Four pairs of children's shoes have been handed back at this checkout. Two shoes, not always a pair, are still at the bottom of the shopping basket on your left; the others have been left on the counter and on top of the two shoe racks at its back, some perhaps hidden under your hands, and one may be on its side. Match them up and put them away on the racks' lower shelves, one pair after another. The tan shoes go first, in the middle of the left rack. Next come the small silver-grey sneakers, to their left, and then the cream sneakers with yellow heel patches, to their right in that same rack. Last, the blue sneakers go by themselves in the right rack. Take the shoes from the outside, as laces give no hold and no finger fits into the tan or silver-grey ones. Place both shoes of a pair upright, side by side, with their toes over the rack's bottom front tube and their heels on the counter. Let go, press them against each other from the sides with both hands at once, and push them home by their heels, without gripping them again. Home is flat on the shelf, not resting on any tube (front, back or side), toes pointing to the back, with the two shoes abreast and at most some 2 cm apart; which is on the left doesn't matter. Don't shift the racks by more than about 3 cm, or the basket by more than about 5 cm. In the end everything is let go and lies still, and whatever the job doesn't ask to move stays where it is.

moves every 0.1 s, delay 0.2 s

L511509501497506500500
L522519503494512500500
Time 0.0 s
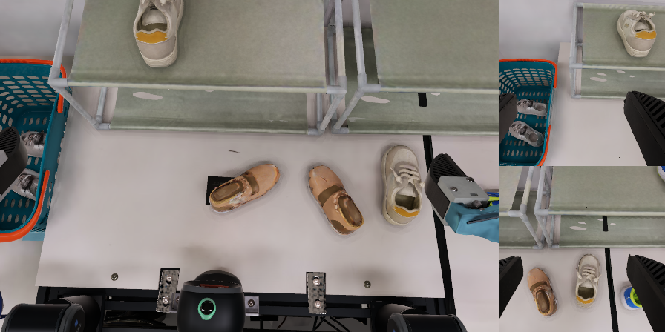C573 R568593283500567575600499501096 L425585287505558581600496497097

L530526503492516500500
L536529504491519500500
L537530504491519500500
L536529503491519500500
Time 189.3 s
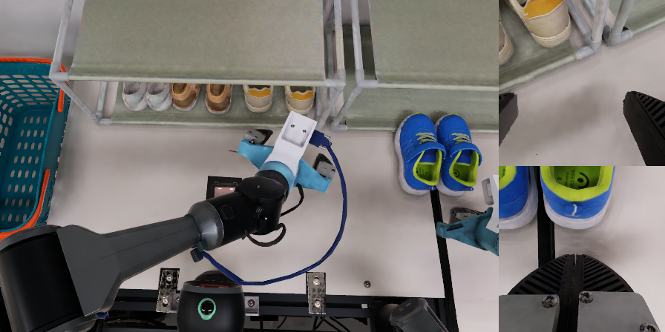C573 R602667280501589545600500499000 L523658310533574559588498453095

hold
R499501503500504500500
R498502507500509500500
R498503510500513500500
R497503510501514501500
R497503505500510501500
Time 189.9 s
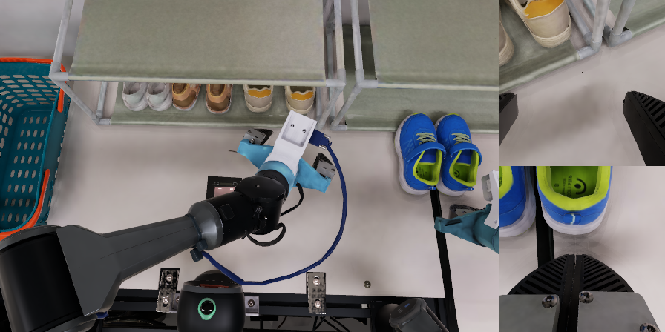C573 R602667282503589545600499494000 L523658310533574559588498453095

R498503501500506501500
R498503505500502502500
R498503510500500503500
R500502516500499504500
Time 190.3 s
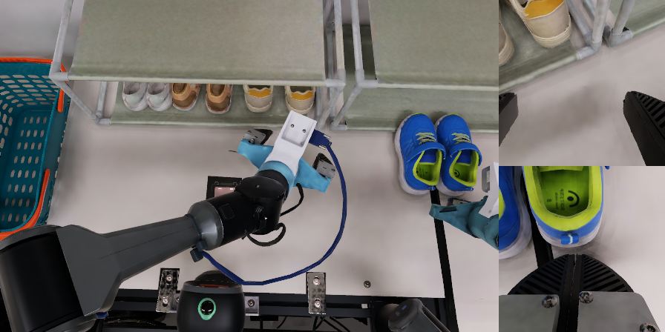C573 R602667284508589545599499484000 L523658310533574559588498453095

R502500520500499505500
R502499521500499505500
R500499521500498504500
R499500517500498503500
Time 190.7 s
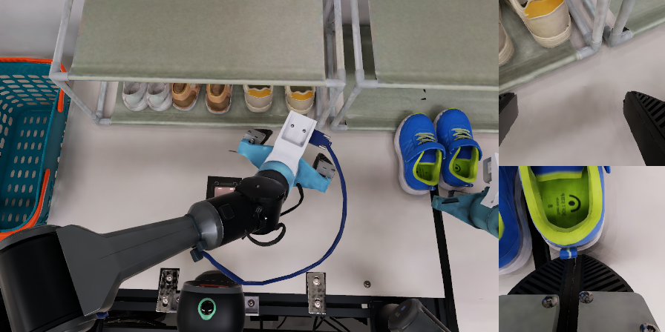C573 R603667289505589546599502485000 L523658310533574559588498453095

R498501513500498503500
R497501511499498503500
R498500510499498504500
R498500509499498504500
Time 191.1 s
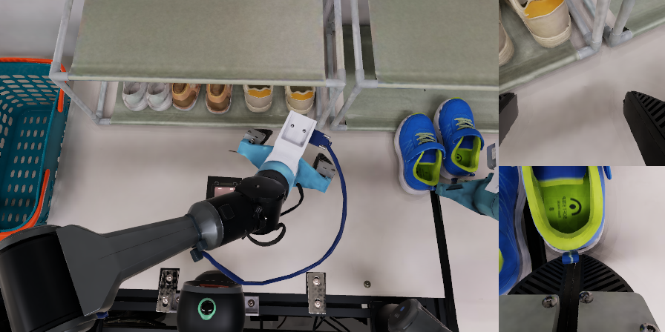C573 R605667295503589546599503486000 L523658310533574559588498453095

R498500508500498503500
R497500508499498503500
R497501505499498502500
R496501503
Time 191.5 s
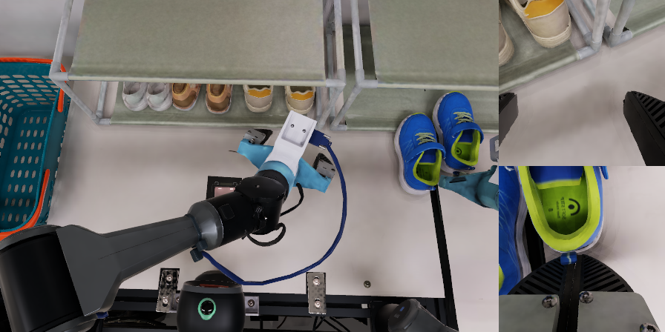C573 R605666298501589546599505487000 L523658310533574559588498453095

R496503501
R496503500
R496502500
R496502500
R496502500
R497501500
hold
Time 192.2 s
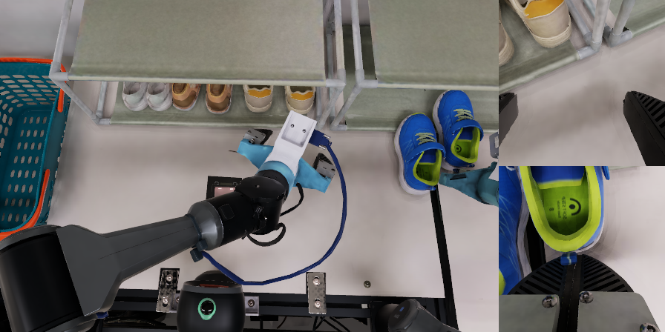C573 R605666299500589546599506489000 L523658310533574559588498453095

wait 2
R497500500500507503500
R494500500501513505500
R492500499501518506500
R492500498501519505500
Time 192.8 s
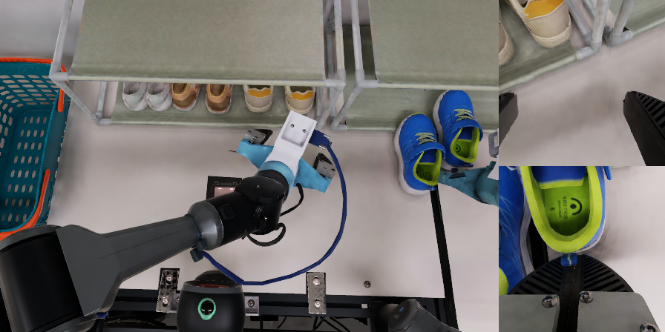C573 R604666299499589546599508485000 L523658310533574559588498453095

R494499497501521504500
R496498497501521504500
R499498497501514502500
R500499498501508501500
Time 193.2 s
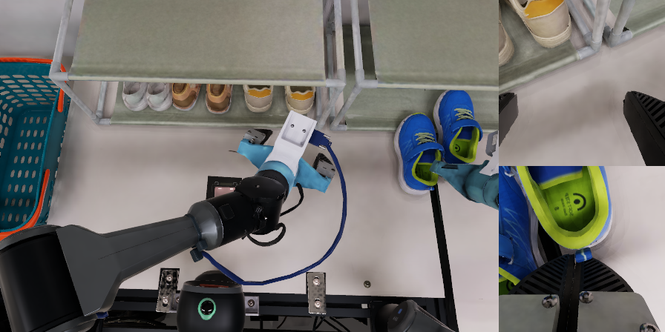C573 R600666300502589545592516465000 L523658310533574559588498453095

R505497504501501498500
R509494509502498496500
R513492515503496493500
R515492517504495491500
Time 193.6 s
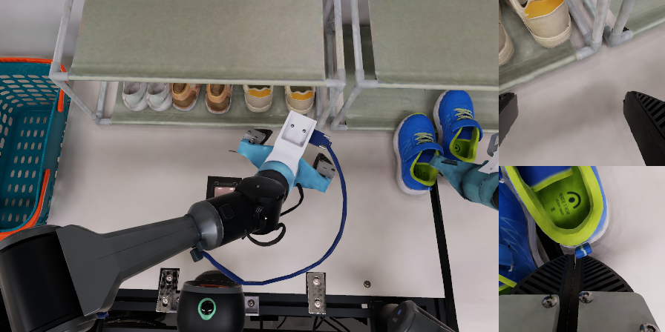C573 R600666300504589545589518457000 L523658310533574559588498453095

R517492520505494488500
R520490523507493484500
R522490525508493482500
R522490526509493481500
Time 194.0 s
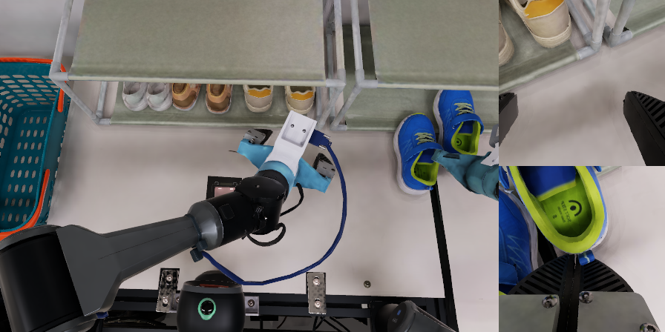C573 R603665304507588548592513464000 L523658310533574559588498453095

R517493518506496486500
R512495510504499492500
R507497492501500496500
R505497479
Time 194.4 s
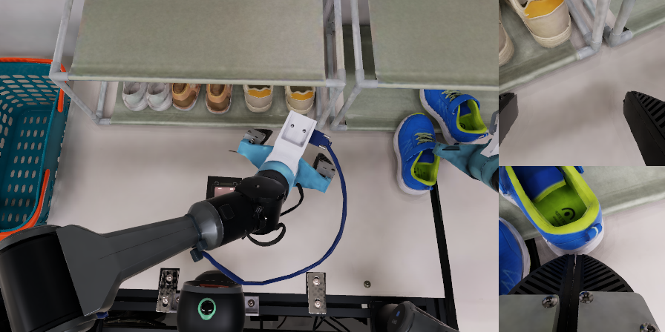C573 R607662311516582555596500471000 L523658310533574559588498453095

R504498468498499498500
R503497463497498499500
R502497461496497499500
R501498459496496499500
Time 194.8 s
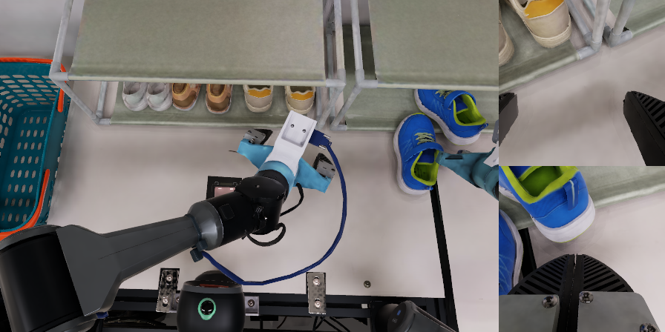C573 R608662306517582555596498472000 L523658310533574559588498453095

R501499457495496498500
R500500457495496498500
R496501461495496498500
R492502464495495499500
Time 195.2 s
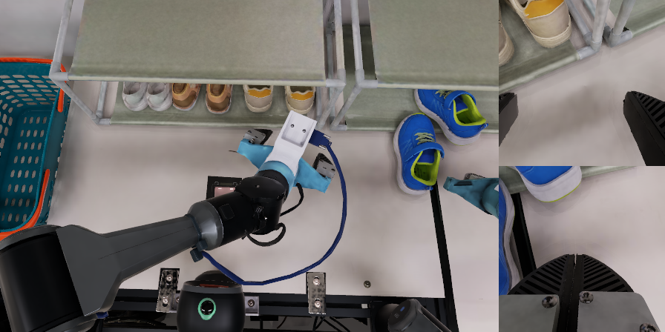C573 R609660293515584552597498475000 L523658310533574559588498453095

R484505473495495499500
R478507479495495498500
R470509486495496498500
R466511492495497498500
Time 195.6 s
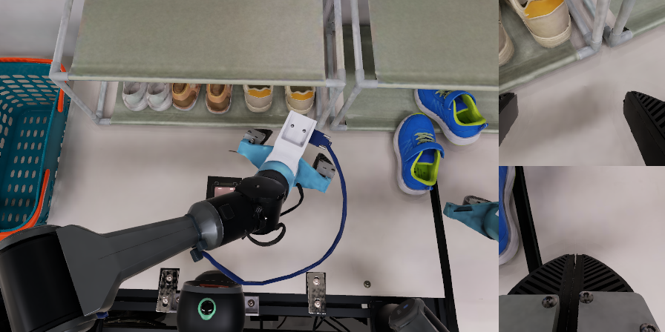C573 R606661283514586549598496480000 L523658310533574559588498453095

R478508495497499498500
R484506497499500496500
R485504499500499496500
R484504500500500497500
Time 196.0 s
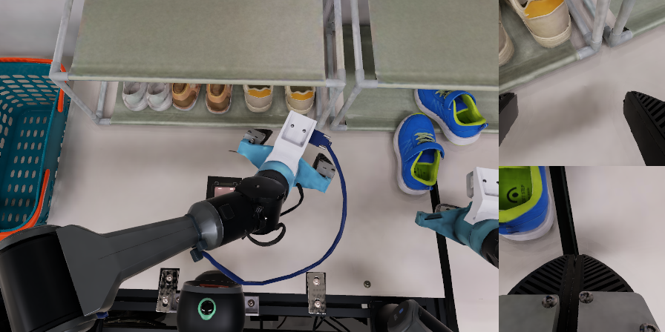C573 R595664281511589544599495486000 L523658310533574559588498453095

R490503499
R493502500501500497500
R493501501501499497500
R493501501501500497500
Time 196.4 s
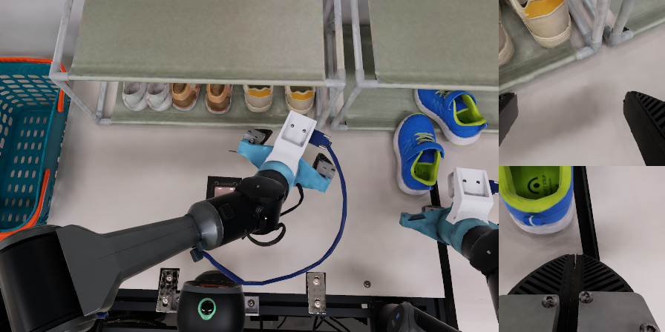C573 R589666280512590541599492487000 L523658310533574559588498453095

R494500501502500497500
R495500501502500498500
R494500501502499498500
R494501502
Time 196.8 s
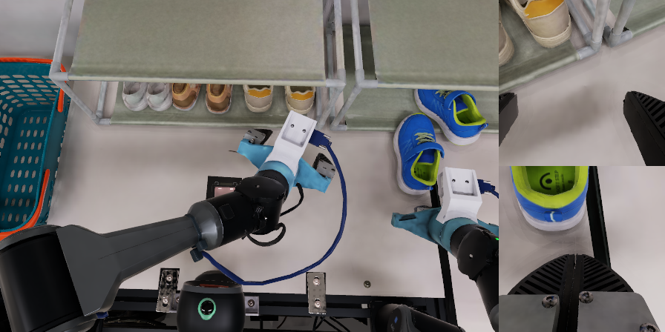C573 R587667280514590540599490488000 L523658310533574559588498453095

R496500501
hold
hold
hold
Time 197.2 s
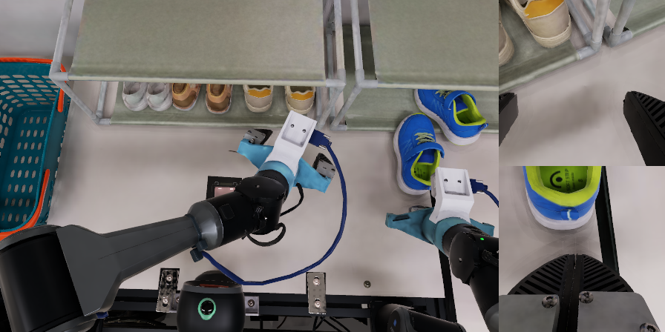C573 R585667280514590540599489489000 L523658310533574559588498453095

hold
hold
hold
hold
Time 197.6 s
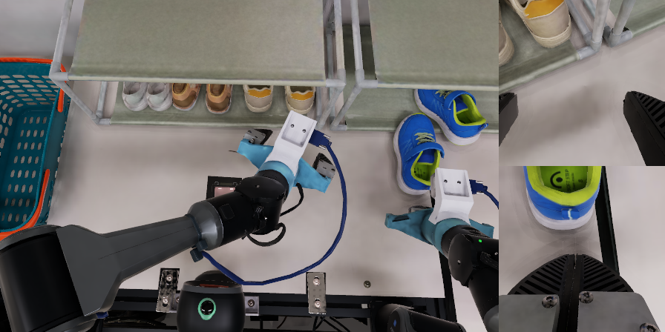C573 R585667280515590541599489489000 L523658310533574559588498453095

hold
hold
hold
R495503507502506504500
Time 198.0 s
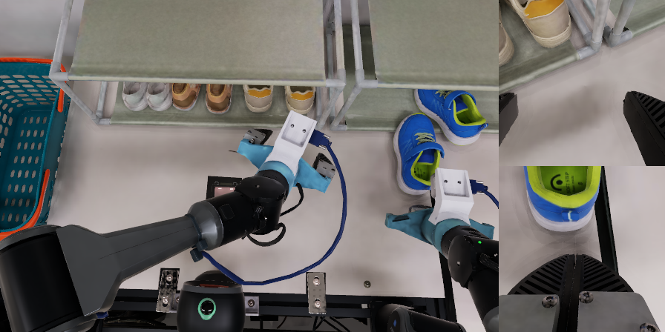C573 R585667281515590542599489489000 L523658310533574559588498453095

R490505513503512508500
R492505511502511507500
R496503507501506504500
R500501511501502501500
R501499518502500500500
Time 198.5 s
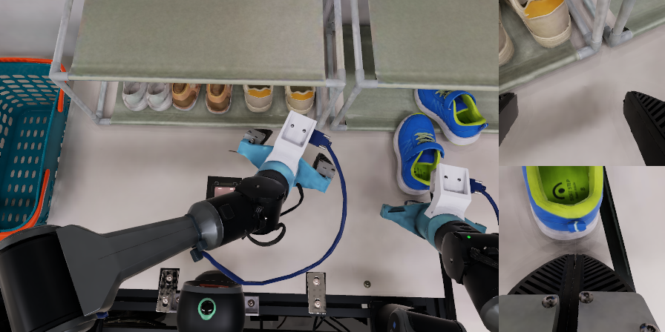C573 R583668283514589543598495478000 L523658310533574559588498453095

R503499524504499499500
R504498526506497498500
R505499525510496498500
R506498526513496497500
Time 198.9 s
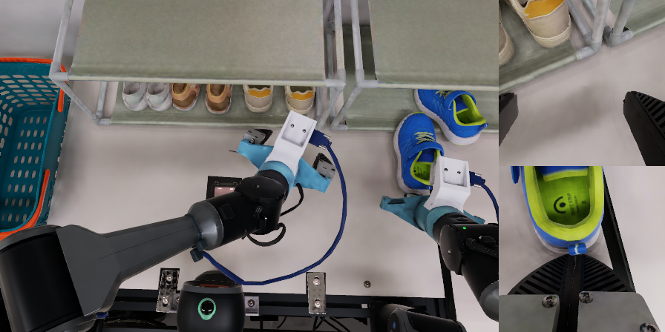C573 R583668287515588545597495478000 L523658310533574559588498453095

R505498520510497498500
R503498517510497498500
R503499514510498499500
R503499513510498499500
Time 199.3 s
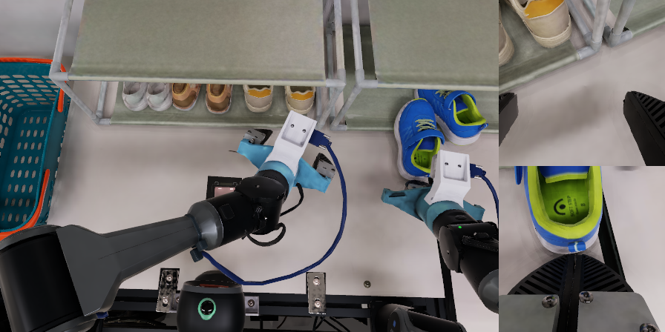C573 R585668294514582555598495482000 L523658310533574559588498453095

R503498513509498498500
R503497512507498498500
R503497512507498499500
R503497511506498499500
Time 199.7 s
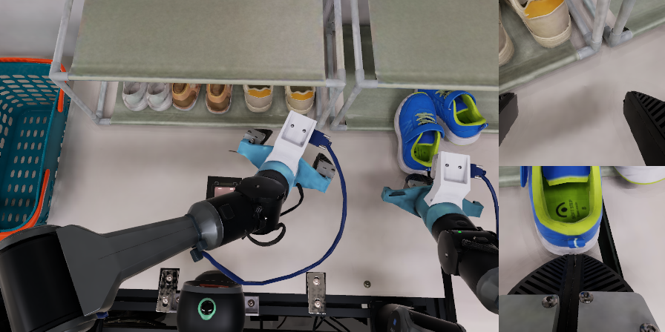C573 R585668298513576564599496484000 L523658310533574559588498453095

R502498509505499499500
R502499506503499500500
R502499504
R502500503
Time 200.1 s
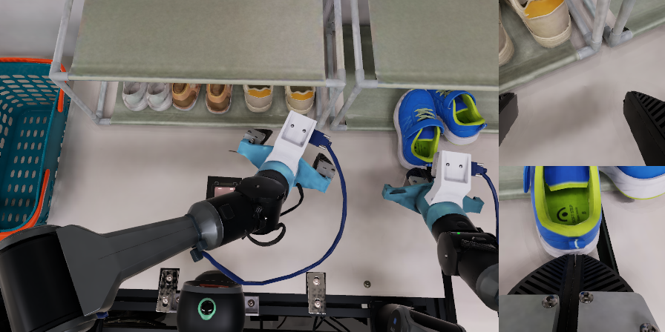C573 R586667300513572568599496486000 L523658310533574559588498453095

R501501502
R501501502
R501500502
R501499502
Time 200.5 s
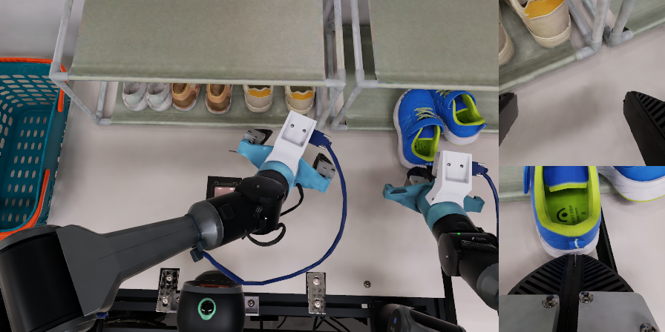C573 R586667301512571569599496486000 L523658310533574559588498453095

R501499502
R501499502
R501499502
hold
hold
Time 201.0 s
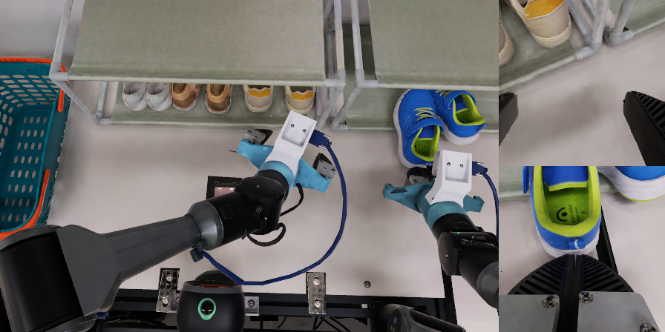C573 R586667301512571569599496486000 L523658310533574559588498453095

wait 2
R502500500503497499500
R503501500506493499500
R500500502507492501500
R494501502507491503500
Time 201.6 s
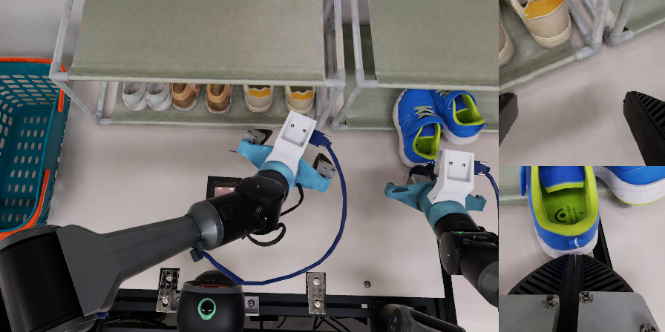C573 R588666302513570571599496487000 L523658310533574559588498453095

R493499506507493504500
R494498510507495504500
R496496513507497503500
R498496513506498502500
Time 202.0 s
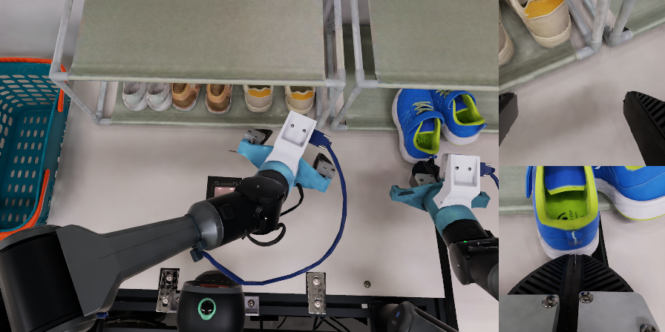C573 R588666304505563578600499494000 L523658310533574559588498453095

R499495512505499500500
R501496510504499500500
R501498508
R500500508
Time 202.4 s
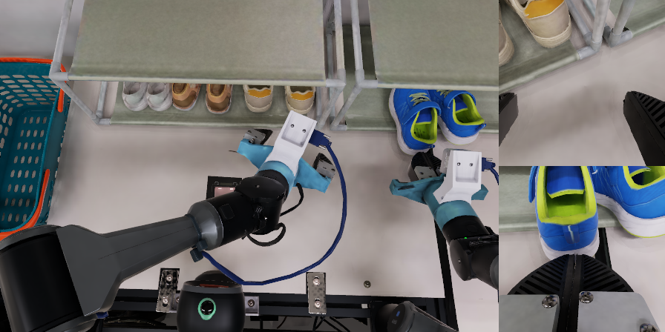C573 R587664309502557582600501496000 L523658310533574559588498453095

R499501507500499499500
R499502506
R498503504500499500500
R498504501
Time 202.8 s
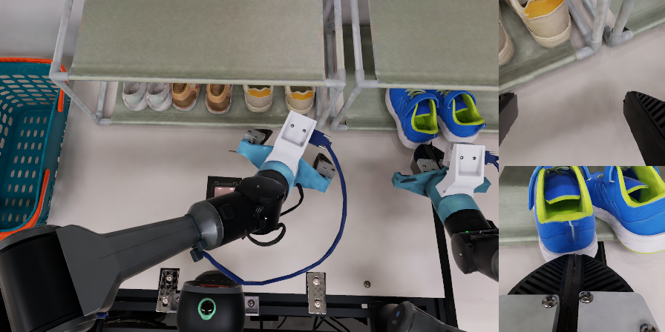C573 R588662312502554584600501497000 L523658310533574559588498453095

R498505498
R498506497
R498507496497500500500
R498506496
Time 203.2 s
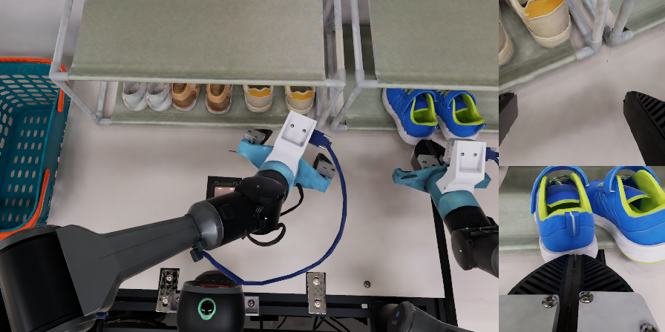C573 R588662314502553585600501497000 L523658310533574559588498453095

R498505496
R498505496
R499504497
R499503497
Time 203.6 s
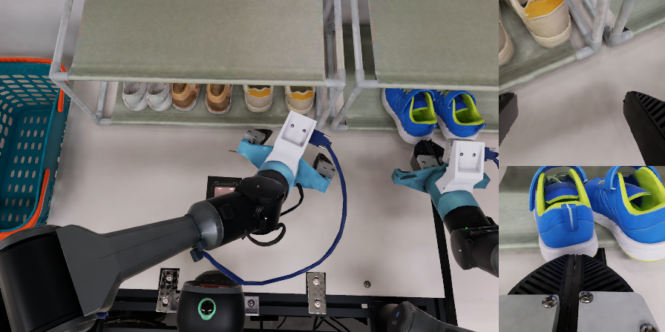C573 R588662314502553585600501497000 L523658310533574559588498453095

R500502498
hold
hold
hold
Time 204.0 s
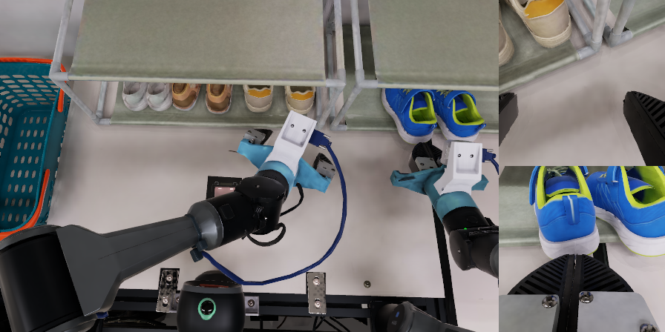C573 R587663313502555584600501497000 L523658310533574559588498453095

hold
R502499501501493498500
R504498502502487497500
R503496504503482497500
R501493506505479497500
R501493505505479498500
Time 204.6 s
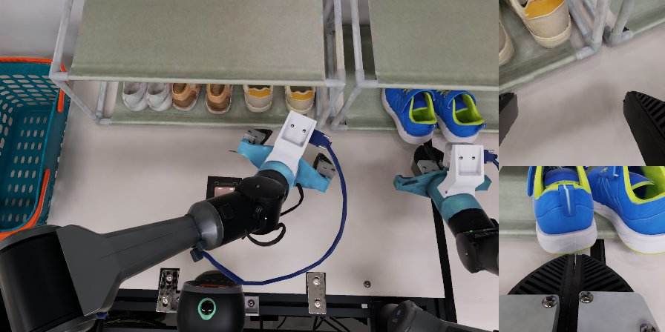C573 R589664312497556583600499505000 L523658310533574559588498453095

R501494503505479498500
R502494501505479498500
R502495500504479498500
R500496500503486499500
